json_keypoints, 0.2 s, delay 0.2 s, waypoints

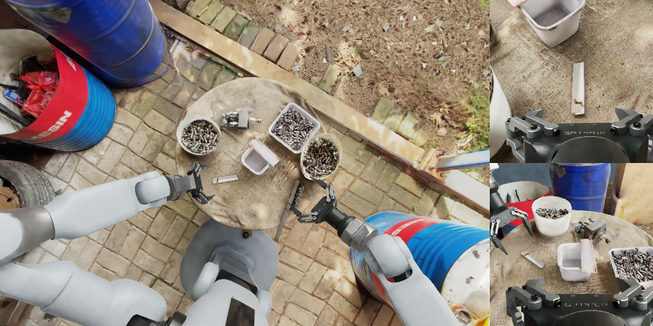R 444 -17 199, 21 76 -61, 96 -27 0, 101. L 339 252 42, 29 -36 -88, -77 -63 0, 102. Camera 388 136 1047, 6 4 -100, 45 -89 -1
{"right": {"points": [419.2, -108.2, 272.2, 386.2, -0.5, 198.8, 502.7, -32.9, 198.5]}, "left": {"points": [303.5, 295.8, 147.8, 291.6, 213.5, 42.0, 385.9, 290.5, 41.6]}}

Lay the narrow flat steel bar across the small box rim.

{"right": {"points": [419.8, -107.5, 272.2, 386.8, 0.4, 199.0, 503.7, -32.3, 198.7]}, "left": {"points": [316.9, 280.1, 137.8, 317.6, 208.1, 31.9, 386.9, 264.8, 31.7]}}
